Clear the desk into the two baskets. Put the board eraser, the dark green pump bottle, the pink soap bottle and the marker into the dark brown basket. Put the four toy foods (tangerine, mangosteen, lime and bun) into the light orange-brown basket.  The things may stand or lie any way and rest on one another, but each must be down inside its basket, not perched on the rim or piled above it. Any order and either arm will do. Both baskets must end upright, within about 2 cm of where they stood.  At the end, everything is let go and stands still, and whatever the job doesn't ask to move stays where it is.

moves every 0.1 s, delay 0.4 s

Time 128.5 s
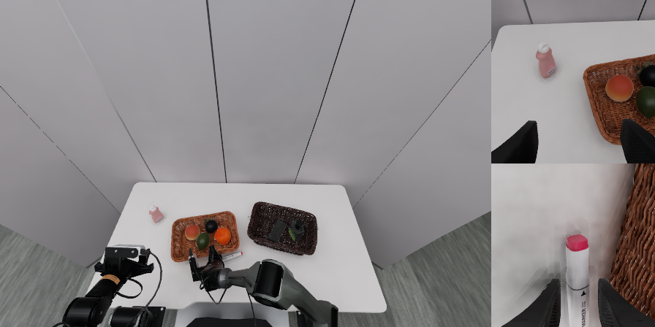C548 R473746322499587549473453584028 L413682312500562579600502498065

R516474492490503514500
R514477494493503512500
R512478495496502510500
R506483496498500507500
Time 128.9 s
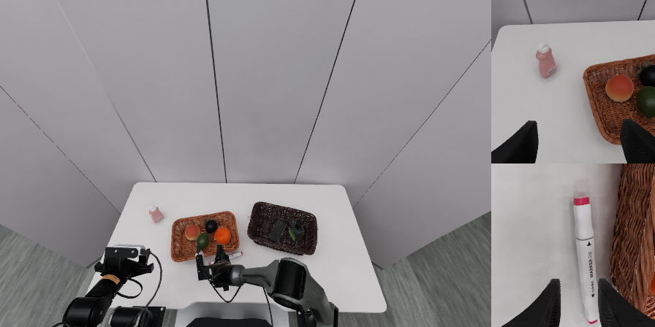C548 R481737318493592539481460590028 L413682312500562579600502498065

R502488497500499504500
R498491498501499503500
R498492498
R498492498501498502500
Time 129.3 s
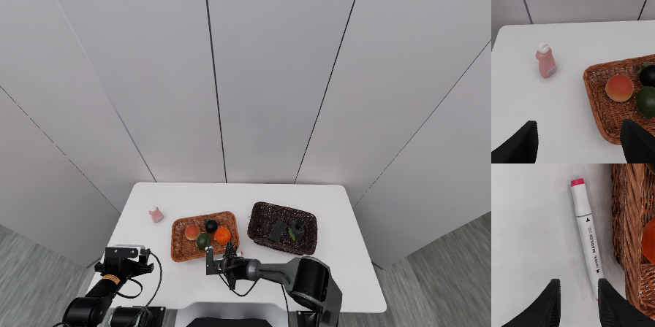C548 R486732316485593532490466593028 L413682312500562579600502498065

R498492499501498502500
R498493499
R498496499
hold
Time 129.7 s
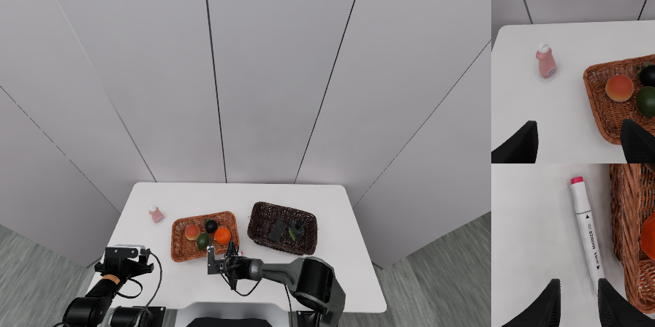C548 R487731316484593532491466594028 L413682312500562579600502498065

hold
hold
R490501496503498495500
R482501493506496491500
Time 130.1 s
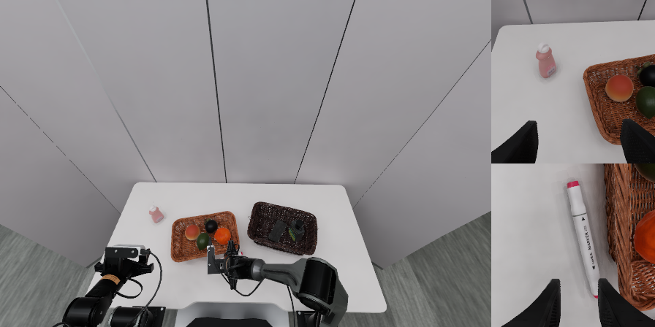C548 R487729316482593533491465593028 L413682312500562579600502498065

R483501495506496491500
R486502497507497490500
R489502499508499489500
R490502499509500488500
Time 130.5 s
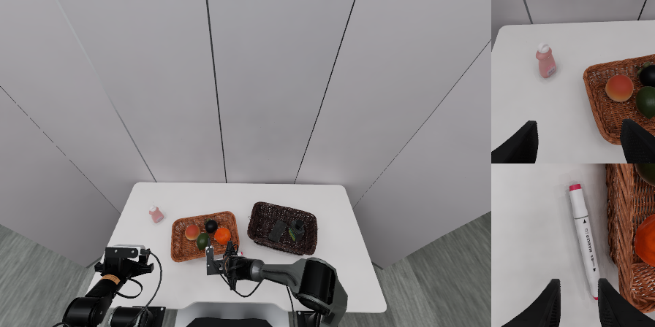C548 R485729315482593533488464593028 L413682312500562579600502498065

R492502500508500490500
R494502501507501492500
R495501501506501494500
R495501501506501495500
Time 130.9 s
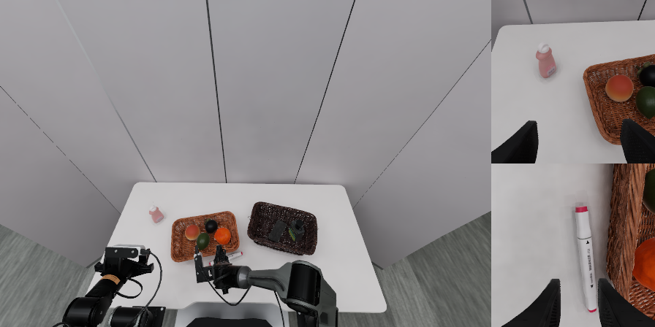C548 R478729313489591539480460589028 L413682312500562579600502498065

R494500501505501495500
R494500501505501496500
R496500502504501496500
R499501503503502497500
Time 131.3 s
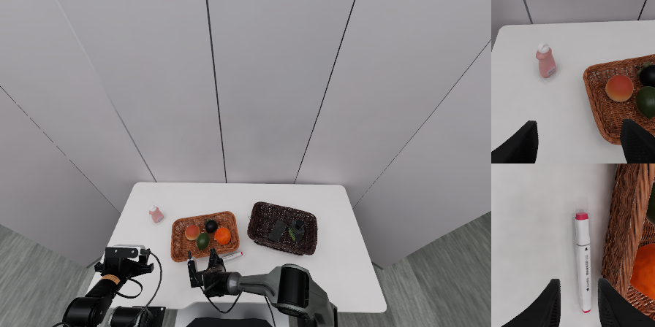C548 R475730312495589544475456586028 L413682312500562579600502498065

R501501503503502498500
R502500503502502498500
R502500503502502498500
R502501503
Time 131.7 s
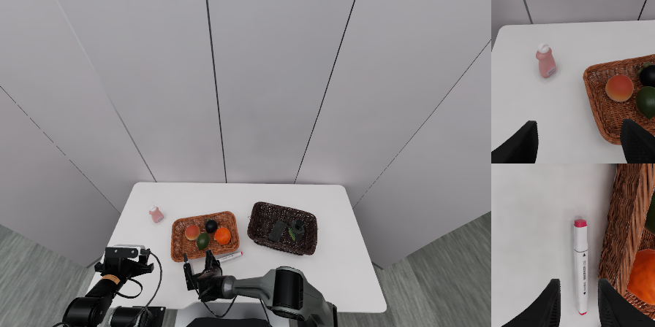C548 R473730312497588547473454585028 L413682312500562579600502498065

R502501502
hold
hold
hold
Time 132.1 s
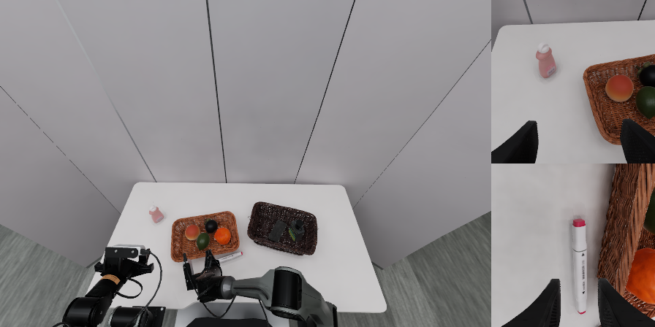C548 R473730312498588548474453584028 L413682312500562579600502498065

hold
R501511508500499500500
R502522516501498500500
R502530520
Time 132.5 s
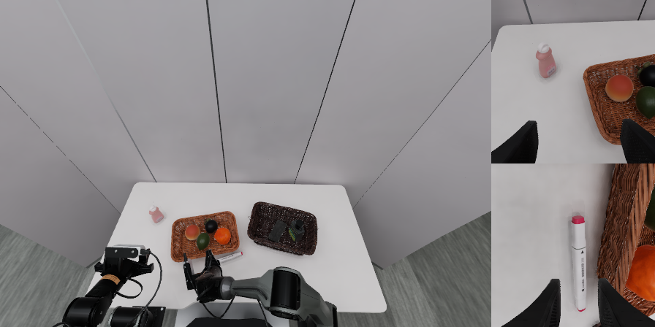C548 R473730312499587549474452584028 L413682312500562579600502498065

R502531520500498500500
R501524515
R499520511
R499518510
R499516508
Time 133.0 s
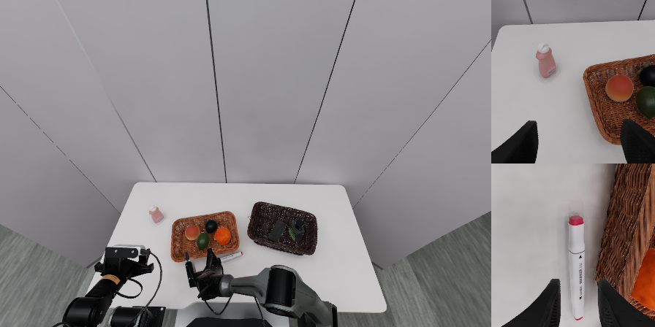C548 R474736316500586551472451583028 L413682312500562579600502498065

R499513507
R499510506
R499510505
R498509505498499502500
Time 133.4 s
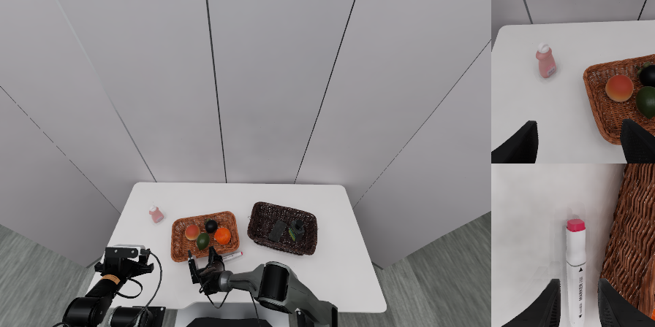C548 R474742320500586551471451583028 L413682312500562579600502498065

R498510505
R498509505
R498506504
R498503502
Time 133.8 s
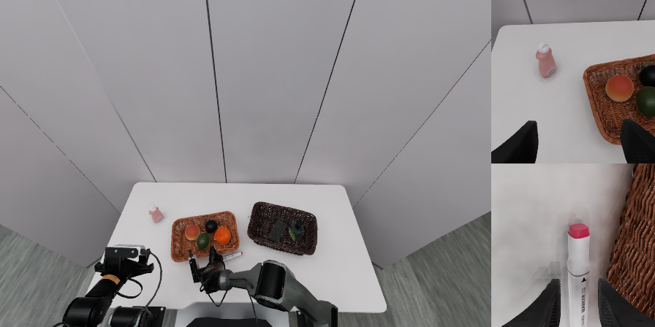C548 R475745322500586551471452583028 L413682312500562579600502498065

R498502502
R498503501
R498502501
R499502501
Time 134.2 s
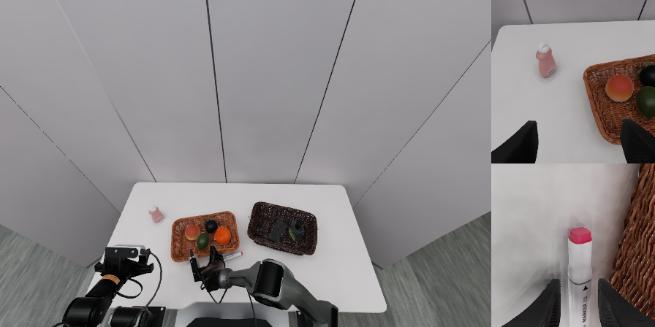C548 R474747323500587550471452583028 L413682312500562579600502498065

R499502501
R499502500
R500502500
R500502499
R501502499
R501502499
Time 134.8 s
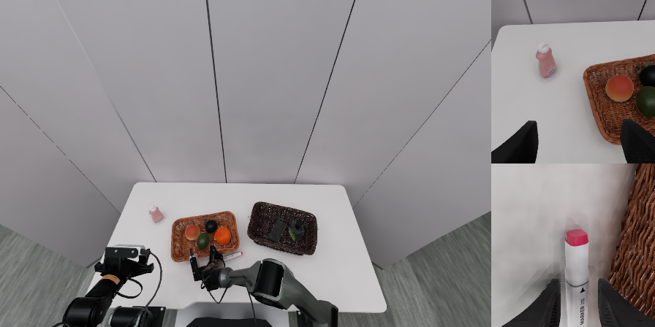C548 R474747324499587550471452583028 L413682312500562579600502498065

R501492494
R502482489
R509474485498501502500
R514467482496502504500
R519467483494504506500
R520470485492505508500
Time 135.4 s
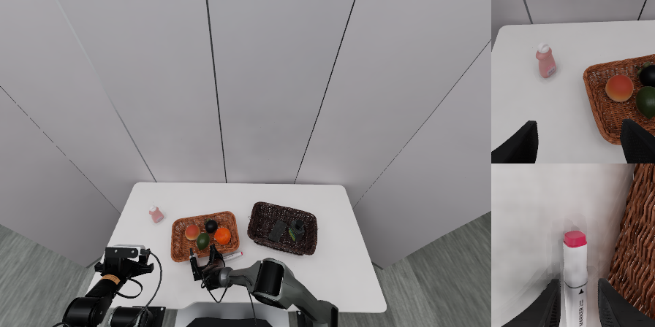C548 R474747324498587549472452583028 L413682312500562579600502498065

R519474488491506509500
R518477490492507509500
R516480493494506508500
R515481493496504506500
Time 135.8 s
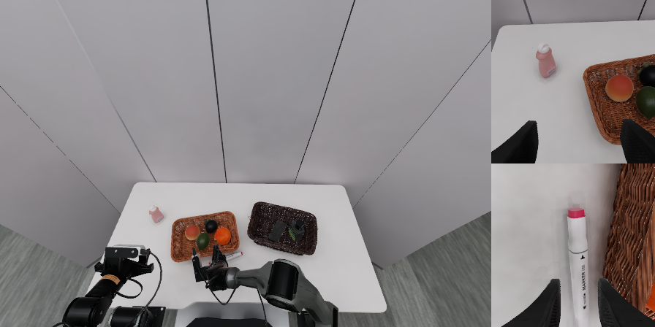C548 R478739319495589545476455586028 L413682312500562579600502498065

R510486495498502504500
R506491497
R503495498
R502496498
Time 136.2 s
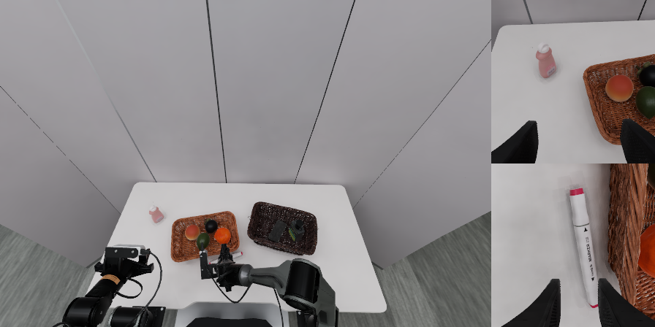C548 R483732316489591539486460591028 L413682312500562579600502498065

R502495498
R501495499
R501496499
R502498499
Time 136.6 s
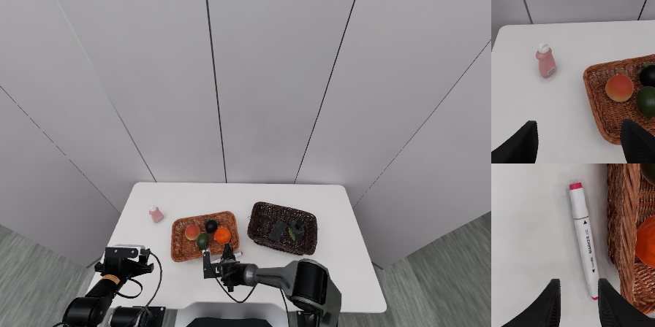C548 R485730315487592538488461591028 L413682312500562579600502498065

R502499499
hold
hold
hold
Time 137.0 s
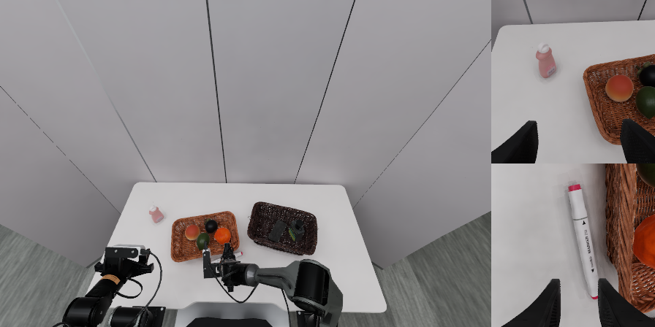C548 R485729315486592538488461591028 L413682312500562579600502498065

R489502499504497494500
R476504497508494488500
R469512500511493486500
R468520504513492486500
R479527512510495490500
R488528516506497494500
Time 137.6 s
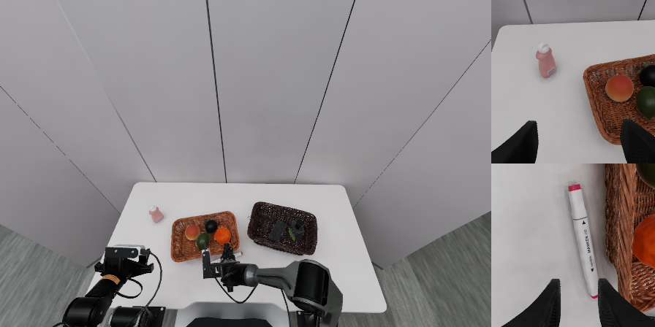C548 R483729315489591539487460591028 L413682312500562579600502498065

R494521514503499498500
R494518513
R493515512
R492514511
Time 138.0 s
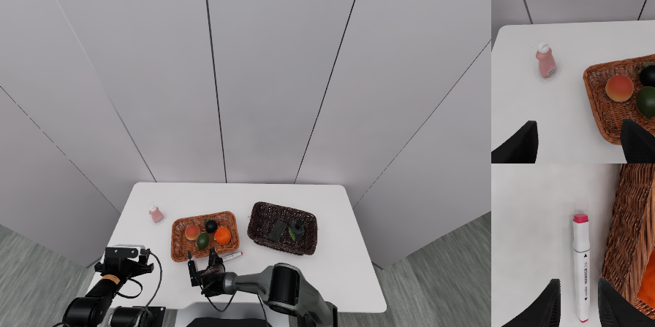C548 R475736316498588548473454584028 L413682312500562579600502498065

R492512509
R493510508
R493509507
R493509507
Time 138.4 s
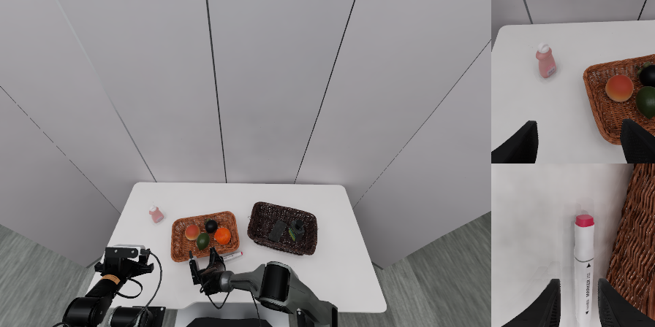C548 R476742319501587549472453584028 L413682312500562579600502498065

R493509507
R493509507
R493506505
R494503503
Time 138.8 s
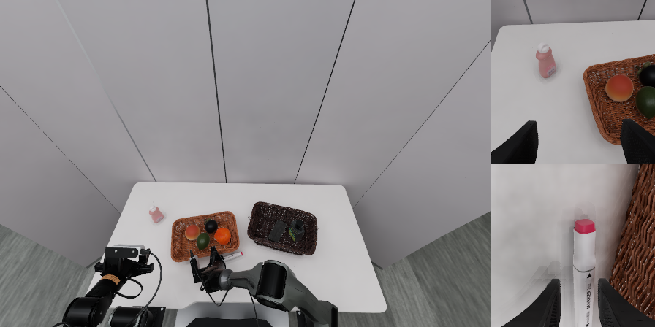C548 R476746321501587549472453584028 L413682312500562579600502498065

R494502502
R494502502
R495502502
R495502502
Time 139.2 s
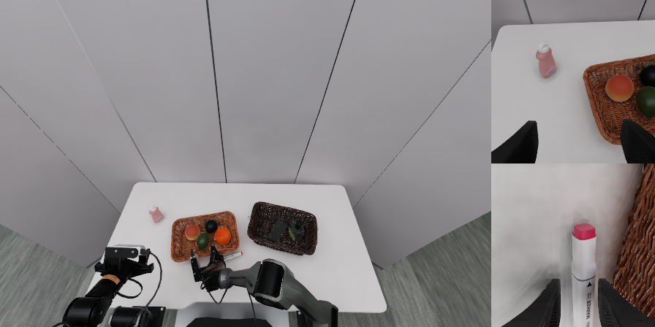C548 R475747322501587549472453584028 L413682312500562579600502498065

R495502502
R497502501
R498502500
R500502499
R500502499
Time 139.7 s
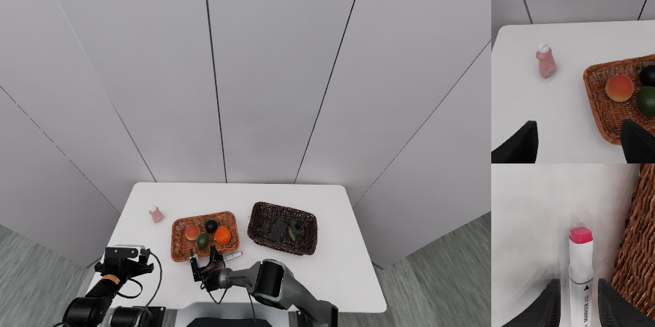C548 R474747323500587550472452583028 L413682312500562579600502498065

R500502499
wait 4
R501491494
R501481489
R510473487496501503500
R517466484493502506500
R522465486490504509500
R523468488488506512500
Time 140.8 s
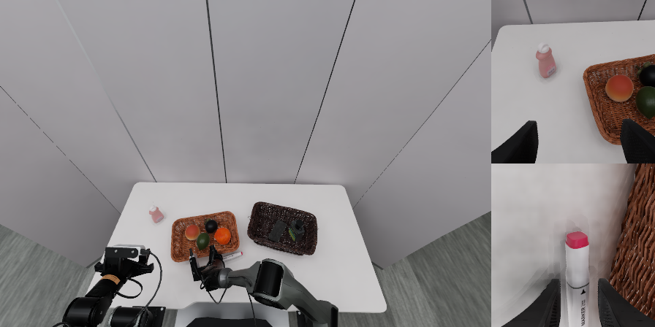C548 R474747323499587550473452583028 L413682312500562579600502498065

R522472491489507513500
R520475492490507513500
R517478493493505511500
R516479494495503508500
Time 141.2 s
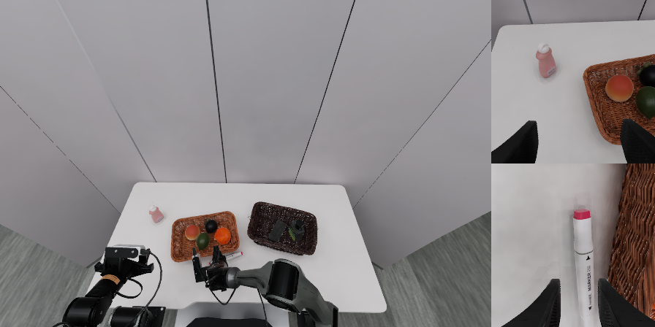C548 R478739318494590543478457588028 L413682312500562579600502498065

R510484496498501505500
R506489497
R503493498
R503494499
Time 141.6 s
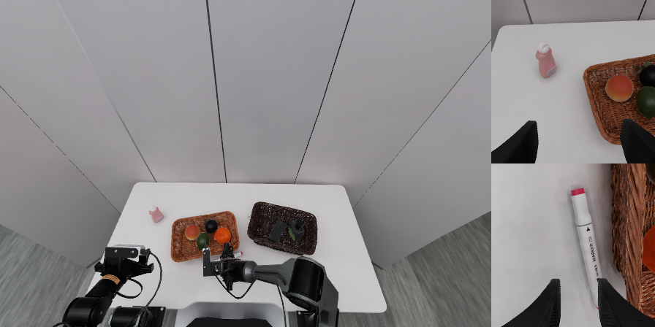C548 R484732316485593534490464593028 L413682312500562579600502498065

R502494499
R502493499
R502495499
R502497499
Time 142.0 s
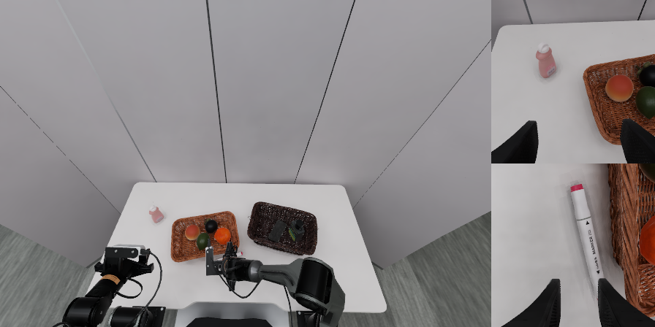C548 R485731315483593533492465593028 L413682312500562579600502498065

R503499499
R502500500
hold
hold
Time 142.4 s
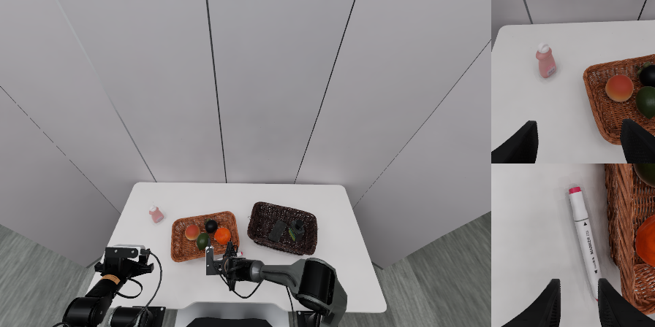C548 R485729315481592533492465593028 L413682312500562579600502498065

hold
hold
hold
hold
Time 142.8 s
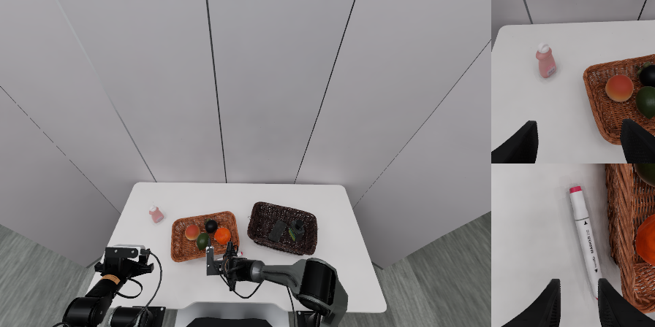C548 R486729315481593533492465593028 L413682312500562579600502498065

hold
R490501498503498495500
R481502497507495489500
R473505497511493485500
R472509498514493484500
R476517505514494486500
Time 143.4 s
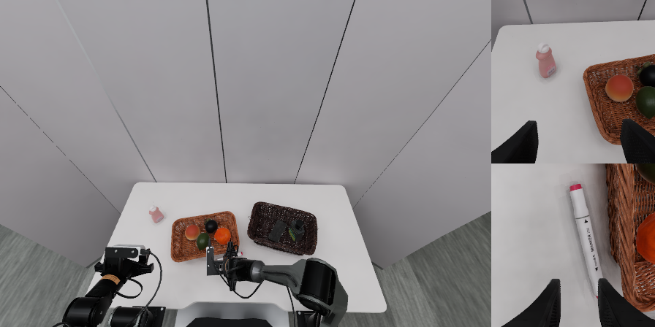C548 R486729315482593533492465593028 L413682312500562579600502498065

R480524511513496489500
R487527515509498493500
R492526516505499496500
R495519512
